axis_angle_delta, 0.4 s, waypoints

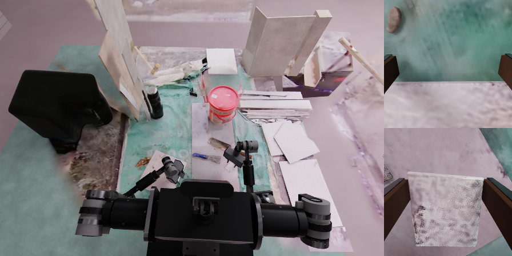R 419 -216 111, 0 0 -100, -60 -80 0, 52. L 326 143 17, -10 -27 -96, -94 35 0, 74. Camera -108 30 1496, 51 3 -86, 4 -100 -1

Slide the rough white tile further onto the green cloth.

right position: 1.1 3.6 0.3; rotation: -0.01 0.00 -1.00 14.2; gripper: 1.2
left position: 0.0 0.0 0.0; rotation: 0.88 -0.17 0.45 0.2
